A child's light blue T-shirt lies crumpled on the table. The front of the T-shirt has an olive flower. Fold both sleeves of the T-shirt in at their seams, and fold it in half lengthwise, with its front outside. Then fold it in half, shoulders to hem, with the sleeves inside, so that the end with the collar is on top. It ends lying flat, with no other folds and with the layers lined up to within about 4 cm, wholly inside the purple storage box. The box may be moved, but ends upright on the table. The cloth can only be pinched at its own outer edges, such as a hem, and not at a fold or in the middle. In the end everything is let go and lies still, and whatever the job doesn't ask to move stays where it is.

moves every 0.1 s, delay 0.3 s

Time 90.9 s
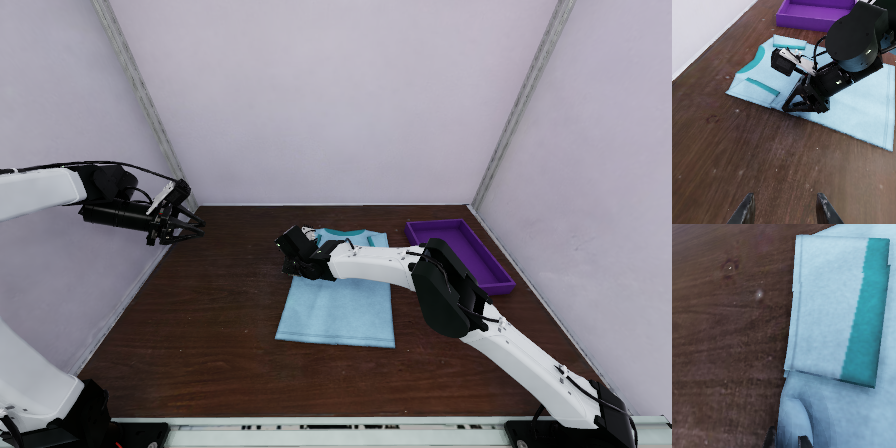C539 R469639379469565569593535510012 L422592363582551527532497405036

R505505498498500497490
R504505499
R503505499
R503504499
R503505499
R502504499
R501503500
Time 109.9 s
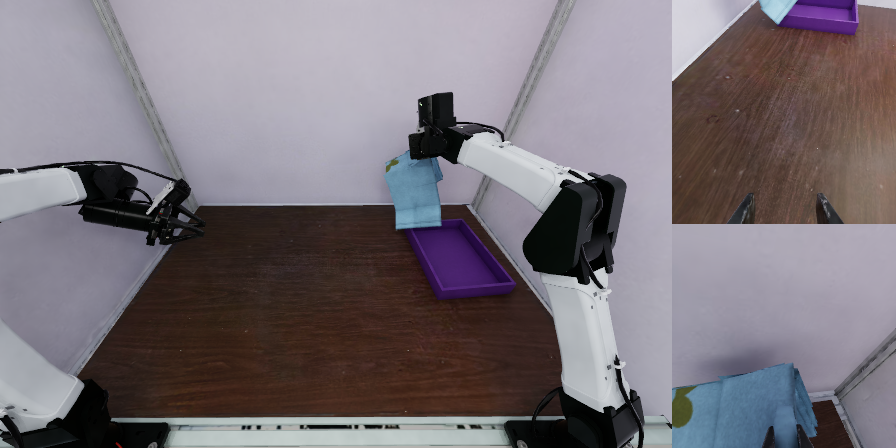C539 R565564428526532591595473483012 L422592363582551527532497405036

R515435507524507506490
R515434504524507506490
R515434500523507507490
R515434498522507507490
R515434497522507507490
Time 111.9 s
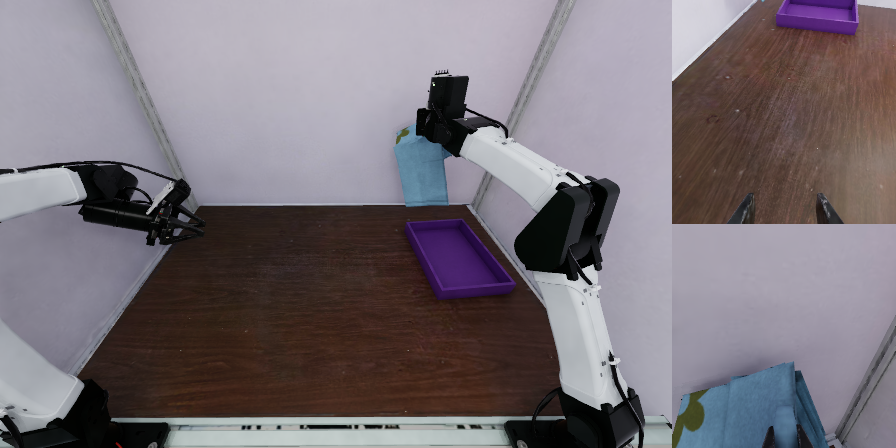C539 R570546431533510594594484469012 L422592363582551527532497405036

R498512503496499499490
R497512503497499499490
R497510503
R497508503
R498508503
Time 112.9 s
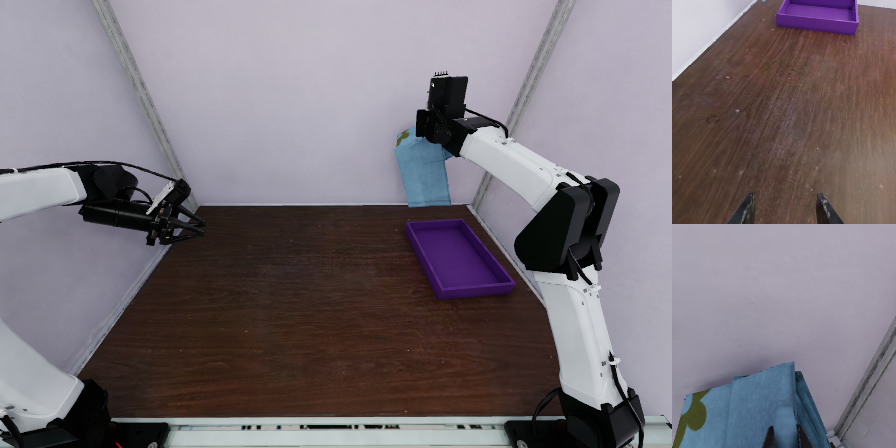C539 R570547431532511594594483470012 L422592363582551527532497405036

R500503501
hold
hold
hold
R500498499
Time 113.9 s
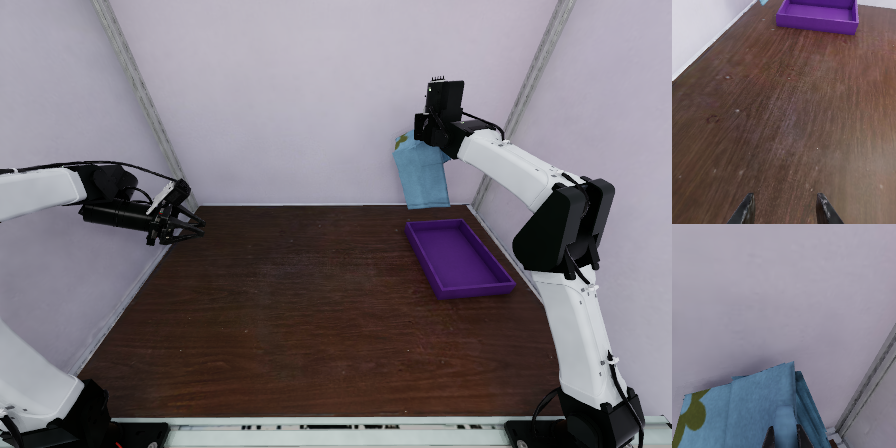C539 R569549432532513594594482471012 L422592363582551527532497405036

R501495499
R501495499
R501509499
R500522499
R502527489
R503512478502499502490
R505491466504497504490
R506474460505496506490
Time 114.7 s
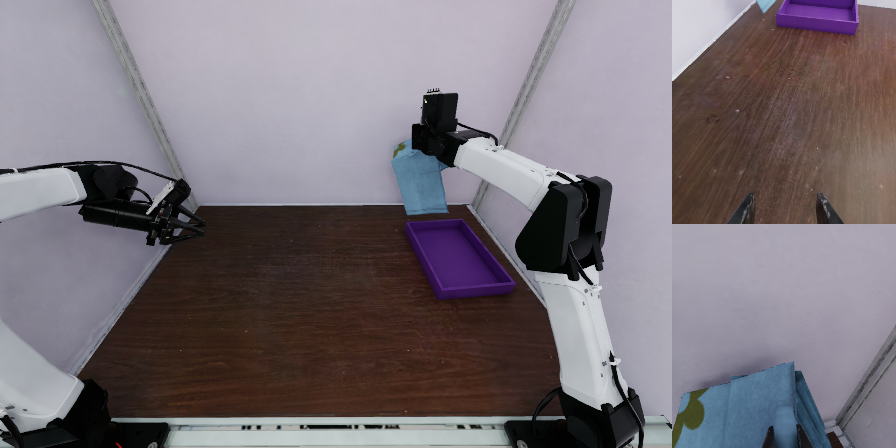C539 R569560433532517593593479472012 L422592363582551527532497405036

R506476458503494508490
R505487460498492508490
R505505464494491507490
R507518467490491506490
R509528468488491505490
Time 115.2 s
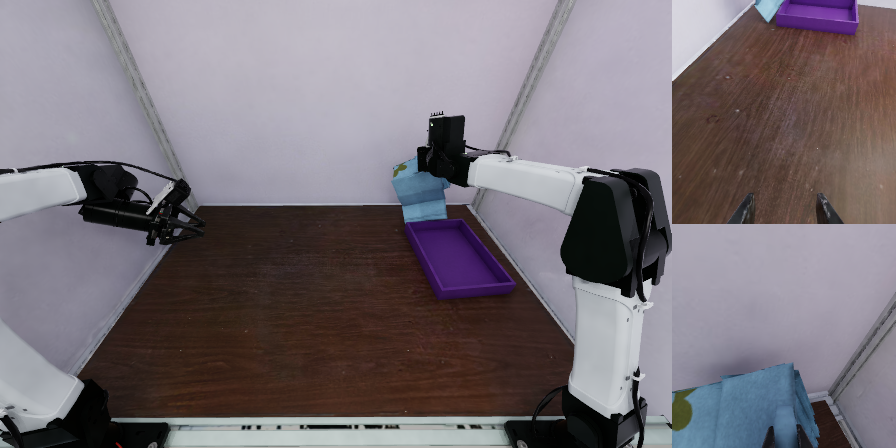C539 R572568421529523593594477477012 L422592363582551527532497405036

R515531469487492504490
R520530470488492503490
R521528471489493503490
R521526473490493503490
R521526474490492502490
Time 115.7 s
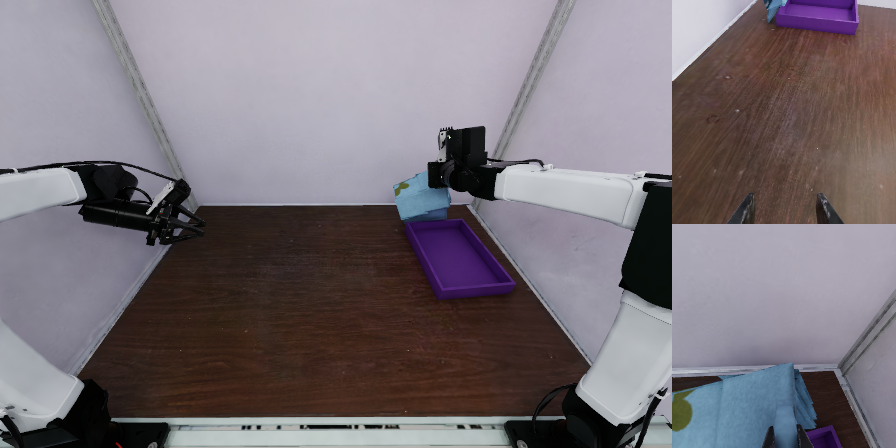C539 R575578408517536592597479490012 L422592363582551527532497405036

R522526474490491503490
R524527474489491504490
R524526474490491505490
R523526475490491506490
R521528473492492505490
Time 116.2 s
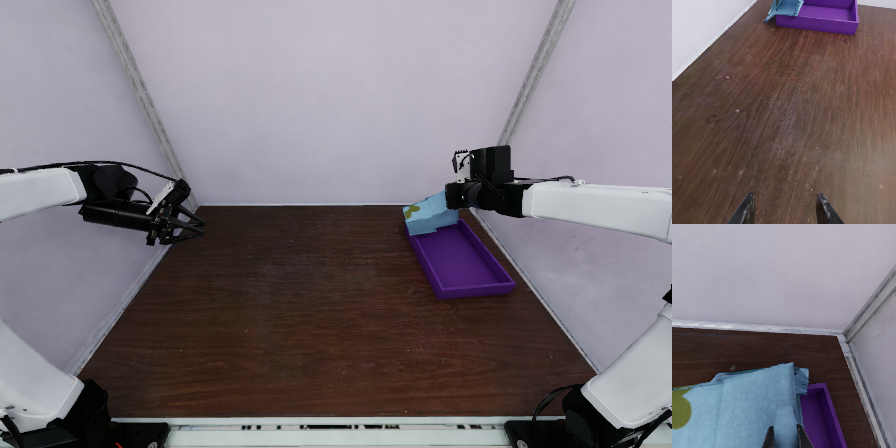C539 R584590398509549587598483500012 L422592363582551527532497405036

R520529473494493505490
R519529473496494505490
R518525476499495507490
R517523479501496508490
R516522479503496509490
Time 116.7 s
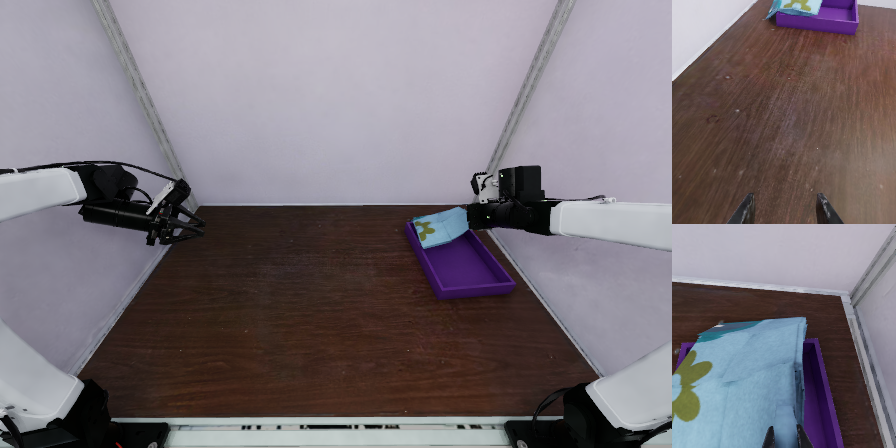C539 R595603388501559581599490506012 L422592363582551527532497405036

R514522479504496506490
R512522479504496504490
R510522480505496501490
R508522481505496500490
R508524481505496500490
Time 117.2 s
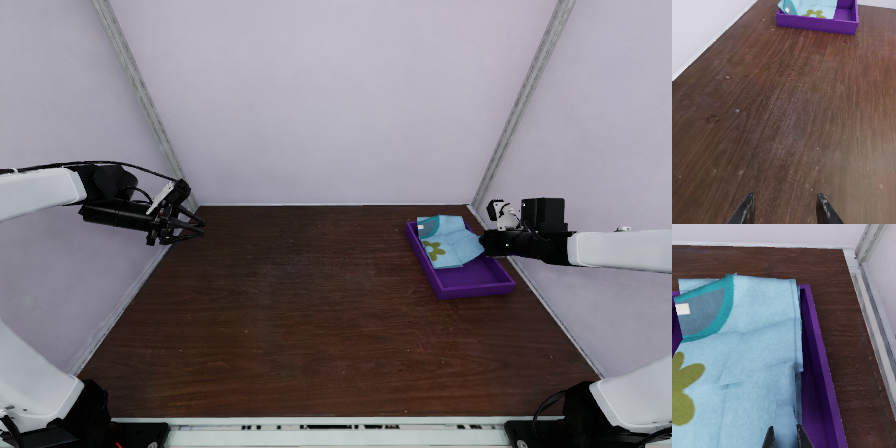C539 R604617377496562578600499506012 L422592363582551527532497405036

R507525481505497500490
R505515489505497499525
R502508496503497499525
R500501502502497499522
R500501502
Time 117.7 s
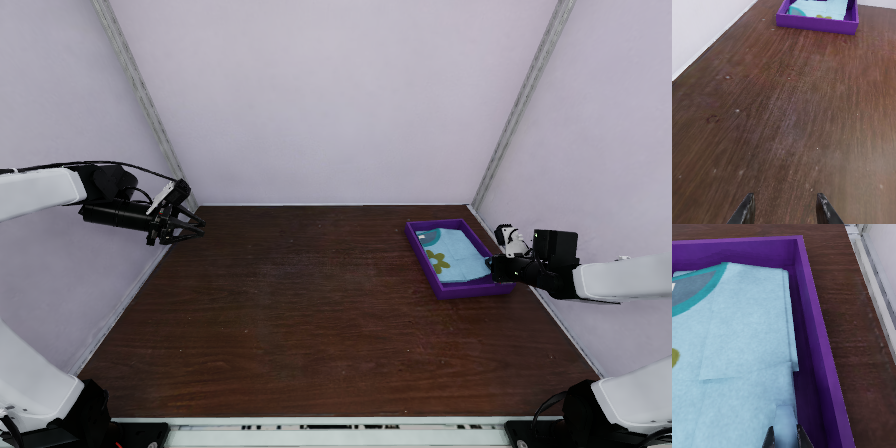C539 R607628367494560580600501507013 L422592363582551527532497405036

R500485500
R500468499
R498448494497501501500
R497432492496502501500
R492437481488506502500
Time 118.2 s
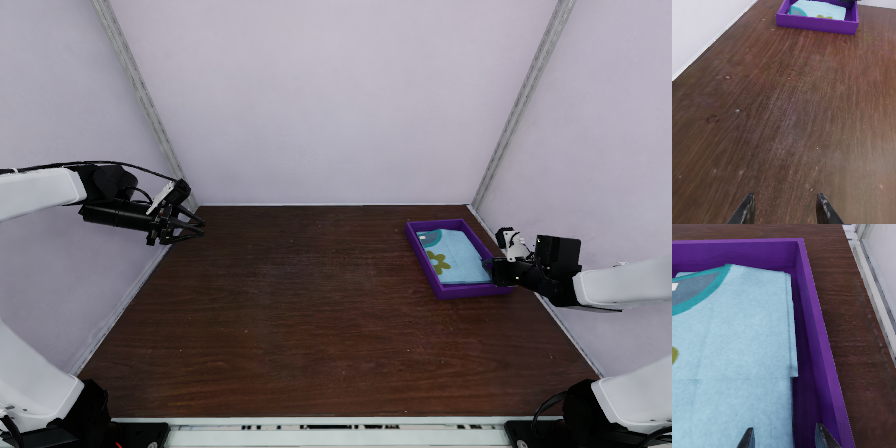C539 R607628367493558581600499509035 L422592363582551527532497405036

R487452469479509503500
R478471456474509503500
R473482447472508502500
R480496450475507501500
R489502460480507500500
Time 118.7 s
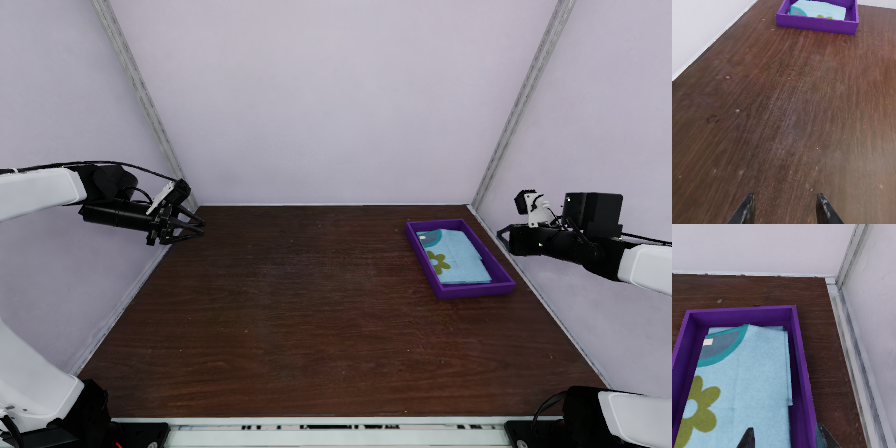C539 R605598366495555583600499507035 L422592363582551527532497405036

R498507471484507499500
R500507477488506499500
R498500483492504499500
R497494486495503499500
R496491488496503498500
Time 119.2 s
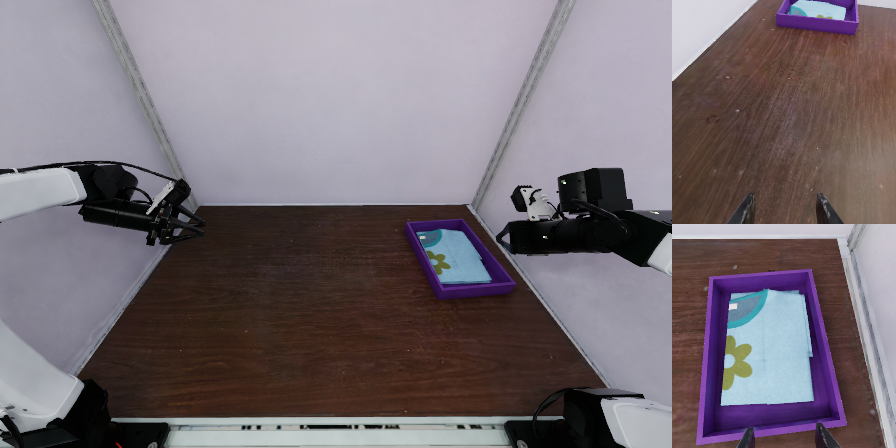C539 R597594355496570571600501504035 L422592363582551527532497405036

R497491489497503498500
R500493491497503499500
R502494493497503499500
R503494494498503499500
R503494495498503499500
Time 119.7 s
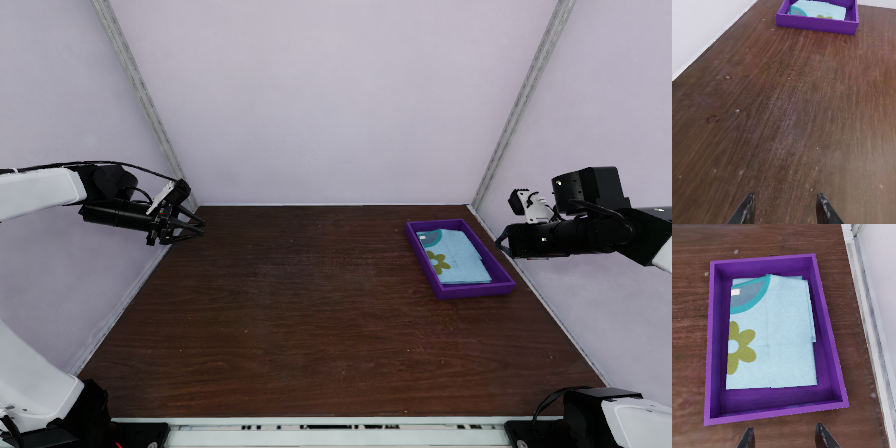C539 R595594351497573568600501504035 L422592363582551527532497405036

R503495496498503499500
R502495496
R501497497
R500500498
hold
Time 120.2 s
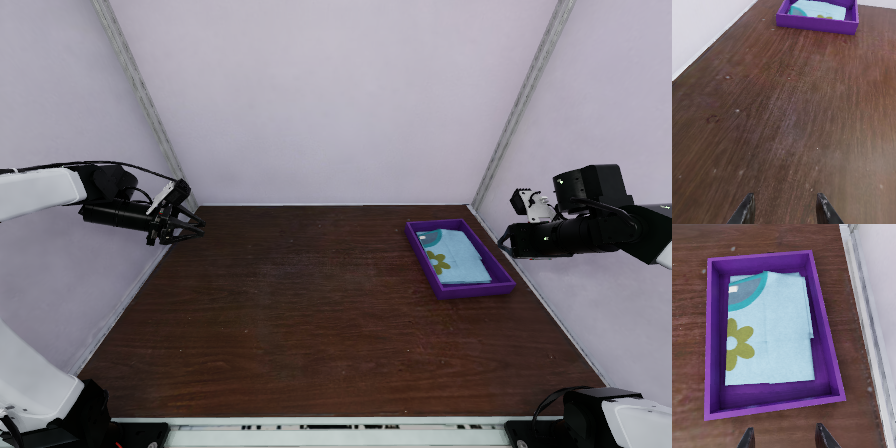C539 R595592350498574567600500502035 L422592363582551527532497405036

hold
hold
hold
hold
hold
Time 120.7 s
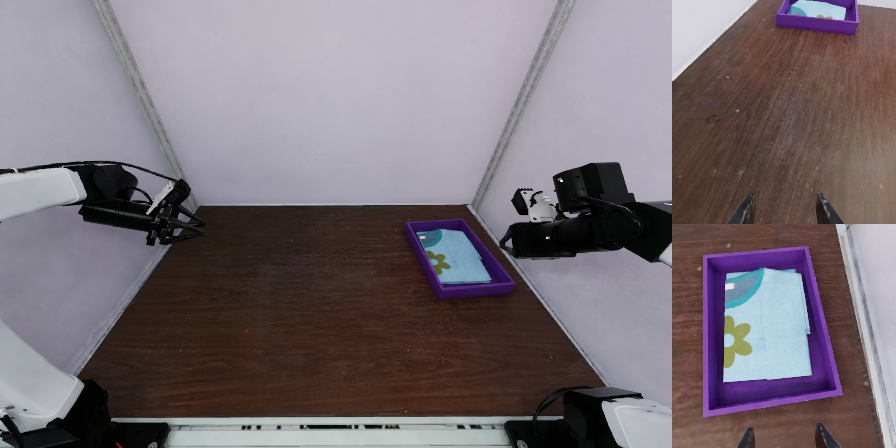C539 R596592349500575566600500501035 L422592363582551527532497405036

hold
hold
hold
hold
hold
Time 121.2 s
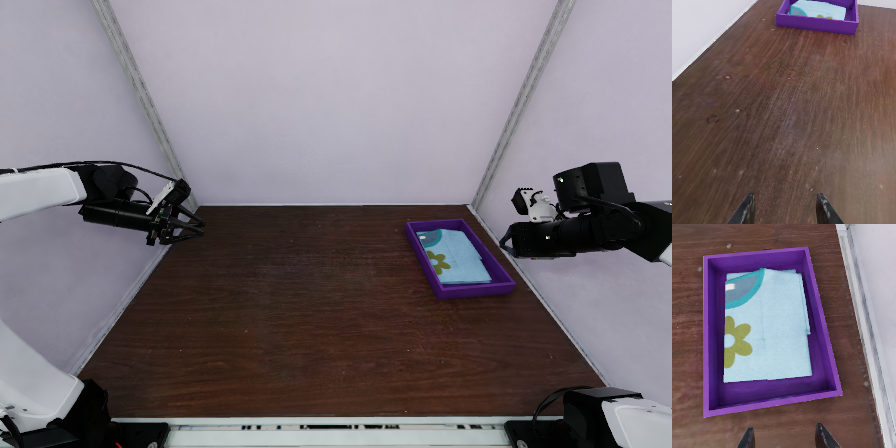C539 R596592350500575566600500501035 L422592363582551527532497405036

hold
hold
hold
hold
hold
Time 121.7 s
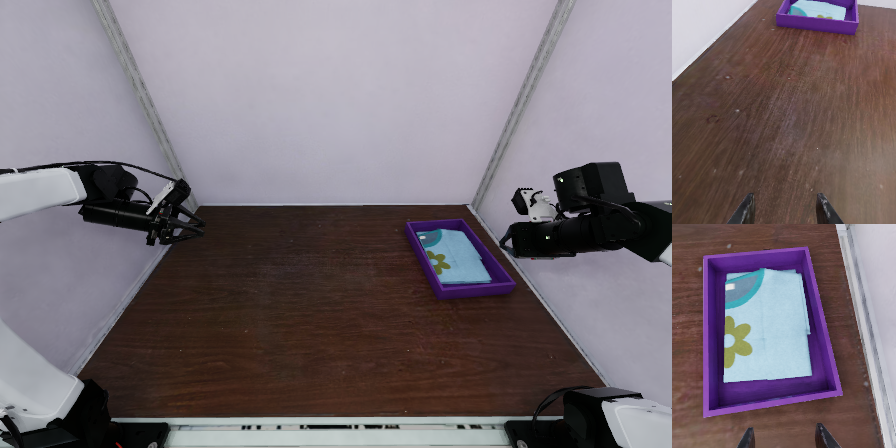C539 R596592350500575566600500501035 L422592363582551527533497405036

done
